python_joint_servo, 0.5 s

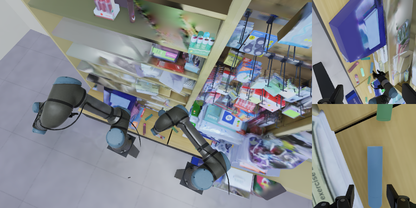R joints -32 -187 -74 -3 78 163, 477 118 78, 20 -5 -98, -94 27 -21, 54. L joints 16 -119 -109 -77 71 37, 100 740 586, 48 -42 -77, 81 -12 57, 88. Camera -68 -25 1875, 34 15 -93, 41 -91 0
right.servo_j([-0.561, -3.268, -1.298, -0.057, 1.362, 2.841])
right.gripper.move(0.054)
left.servo_j([0.283, -2.081, -1.903, -1.347, 1.247, 0.652])
left.gripper.move(0.088)

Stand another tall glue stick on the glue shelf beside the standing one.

right.servo_j([-0.563, -3.296, -1.288, -0.042, 1.362, 2.838])
